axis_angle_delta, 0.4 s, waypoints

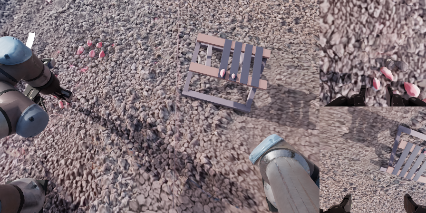R 380 -539 418, 47 2 -88, -2 100 1, 87. L 374 362 57, 0 1 -100, 40 92 1, 36. Camera 66 -5 764, 34 -2 -94, -3 -100 1

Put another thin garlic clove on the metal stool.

right gripper: 8.8
left position: 0.1 0.1 -3.3; rotation: -0.05 1.00 0.07 0.4; gripper: 2.6
